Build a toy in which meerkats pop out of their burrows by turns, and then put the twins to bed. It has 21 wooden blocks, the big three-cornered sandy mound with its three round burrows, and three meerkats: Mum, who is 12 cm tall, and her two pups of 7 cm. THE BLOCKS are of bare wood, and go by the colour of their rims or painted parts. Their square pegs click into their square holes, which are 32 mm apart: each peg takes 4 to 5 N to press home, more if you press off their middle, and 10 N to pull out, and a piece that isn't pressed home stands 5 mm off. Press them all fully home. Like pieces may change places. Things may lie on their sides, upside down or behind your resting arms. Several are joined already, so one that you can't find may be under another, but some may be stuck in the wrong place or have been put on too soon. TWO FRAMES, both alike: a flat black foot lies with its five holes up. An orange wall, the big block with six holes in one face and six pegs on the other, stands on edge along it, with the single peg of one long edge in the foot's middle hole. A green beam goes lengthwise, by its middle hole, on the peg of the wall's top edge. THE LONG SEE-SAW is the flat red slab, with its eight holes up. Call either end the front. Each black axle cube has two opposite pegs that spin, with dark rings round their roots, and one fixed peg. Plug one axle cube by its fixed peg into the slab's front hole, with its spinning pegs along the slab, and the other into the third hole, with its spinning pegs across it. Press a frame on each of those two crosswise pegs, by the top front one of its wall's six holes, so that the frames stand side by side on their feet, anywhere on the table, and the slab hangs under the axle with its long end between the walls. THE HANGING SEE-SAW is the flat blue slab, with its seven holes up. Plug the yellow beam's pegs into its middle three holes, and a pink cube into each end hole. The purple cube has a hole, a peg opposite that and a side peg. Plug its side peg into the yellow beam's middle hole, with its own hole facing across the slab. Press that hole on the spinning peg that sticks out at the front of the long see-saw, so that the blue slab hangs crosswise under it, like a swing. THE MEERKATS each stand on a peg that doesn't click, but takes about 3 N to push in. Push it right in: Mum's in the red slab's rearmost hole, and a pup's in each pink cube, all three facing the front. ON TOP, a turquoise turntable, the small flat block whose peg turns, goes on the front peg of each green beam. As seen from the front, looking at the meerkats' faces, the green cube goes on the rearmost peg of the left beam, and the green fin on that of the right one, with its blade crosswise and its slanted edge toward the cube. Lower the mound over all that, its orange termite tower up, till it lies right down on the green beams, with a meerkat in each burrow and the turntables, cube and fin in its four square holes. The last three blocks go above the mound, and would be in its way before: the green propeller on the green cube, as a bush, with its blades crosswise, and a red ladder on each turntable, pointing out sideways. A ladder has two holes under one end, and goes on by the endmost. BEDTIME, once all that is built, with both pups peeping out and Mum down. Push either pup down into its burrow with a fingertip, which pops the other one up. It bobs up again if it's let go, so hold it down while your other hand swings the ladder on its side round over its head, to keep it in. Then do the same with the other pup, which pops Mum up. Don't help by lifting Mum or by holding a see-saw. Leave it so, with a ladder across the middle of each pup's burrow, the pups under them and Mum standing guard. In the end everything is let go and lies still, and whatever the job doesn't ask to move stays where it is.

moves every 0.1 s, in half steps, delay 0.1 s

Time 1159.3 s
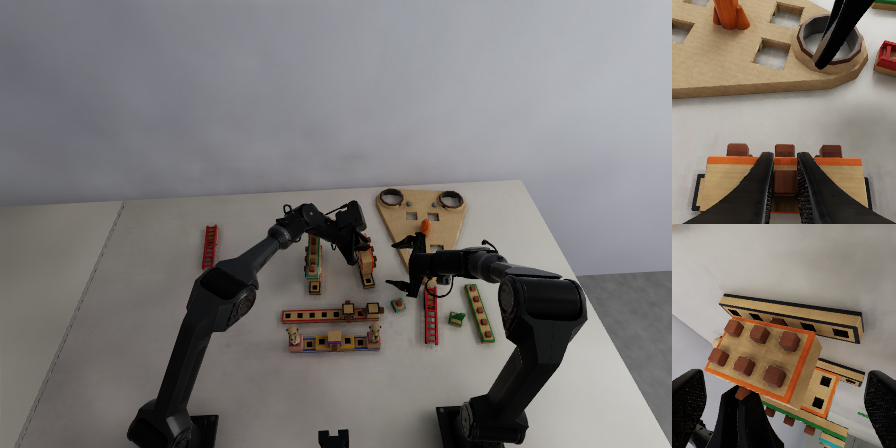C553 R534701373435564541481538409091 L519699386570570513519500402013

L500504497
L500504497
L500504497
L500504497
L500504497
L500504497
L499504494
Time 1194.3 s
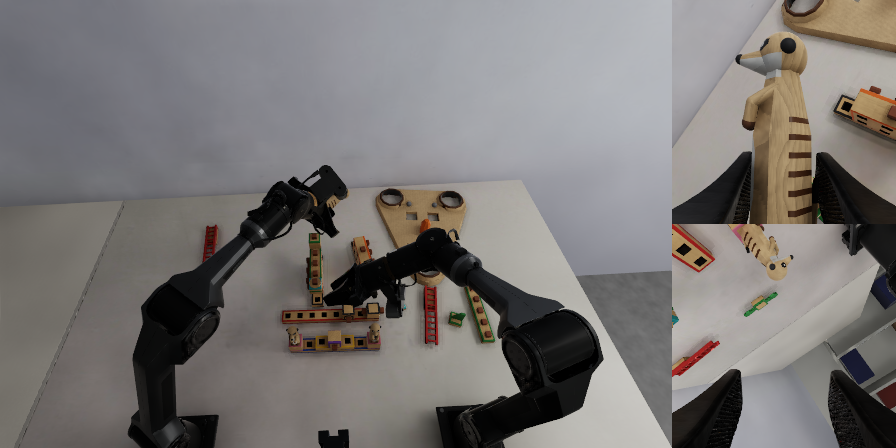C553 R496668335416552488478447418049 L491665389526577558559535427035

R498492496 L492500435501514498490
R498492496 L489502433502514497490
R498492496 L485508428502514497490
R498492496 L483512428502512497490
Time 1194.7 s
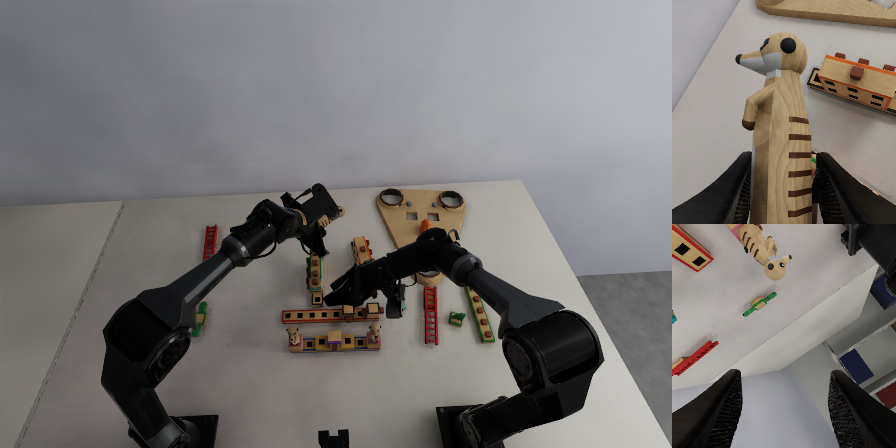C553 R496668335416552488478447418049 L487666376529579554553534423035

R500492497 L481514430501512498490
R500494497 L480516432501512498490
R498494499 L490508459502508497490
R498496499 L490510459505508496490
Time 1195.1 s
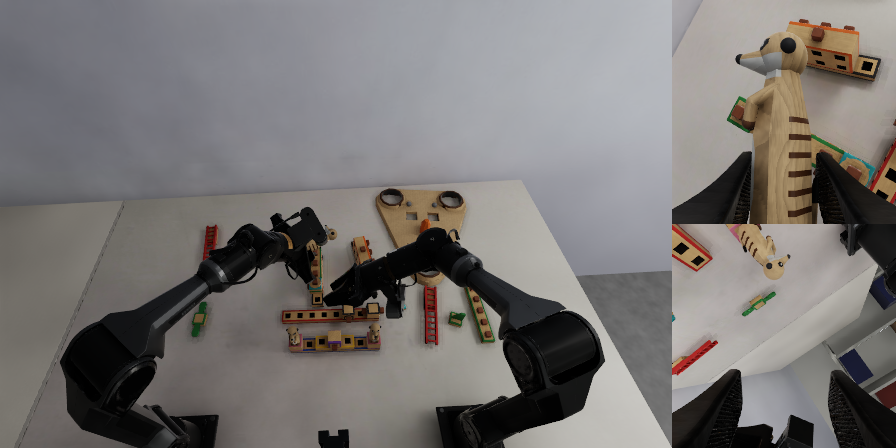C553 R495667334416552488478447418049 L482669364531580551549533419035

R498496499 L486514451504508495490
R498496499 L483518448502508497490
R498496499 L480522446501508498490
R498496499 L478526442501508498490
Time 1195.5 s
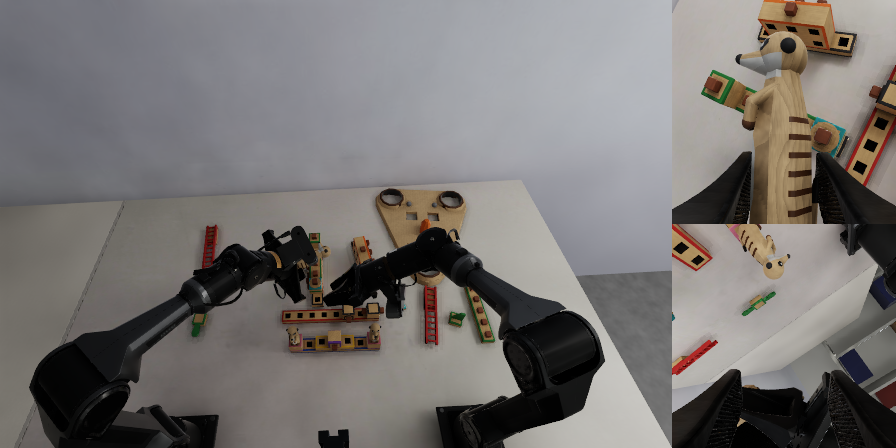C553 R495667334416552488479447418049 L478672355532581550545533417035

L476528441502508497490
R498496499 L474530440502508497490
L474532440504508498490
L475532443504508498490
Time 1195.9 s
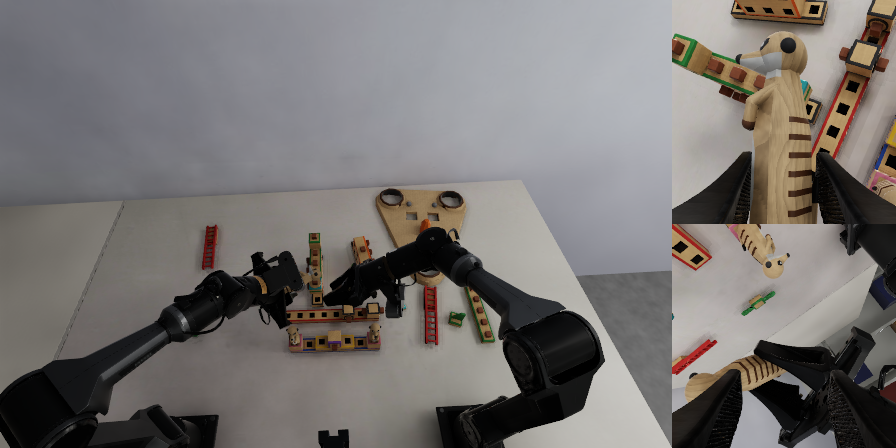C553 R495667334416552488479447418049 L472678344534582547542532415035

L478536445510514497490
L478538445517520497490
L486528461518518498490
L506510485524520498490
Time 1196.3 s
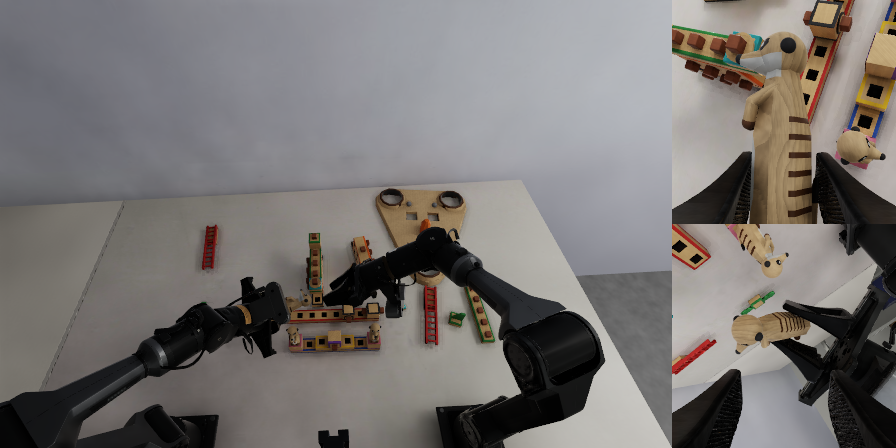C553 R495667334415552488479447418049 L466686331537580547533536413035

L522494504532524496490
L534478517541530495490
L542470523543530494490
L547466524545530495490
